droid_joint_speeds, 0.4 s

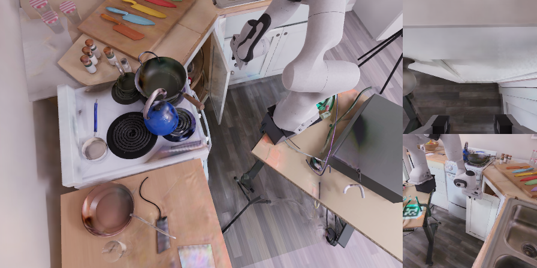R joints -117 58 16 -123 -26 179 -26, -1 -492 -129, 22 -5 -97, -19 -98 1, 39. Camera 591 267 1027, -16 -34 -93, -90 44 0

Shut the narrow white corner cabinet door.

[0.00, 0.00, 0.01, 0.00, 0.05, -0.02, -0.03, 0.50]
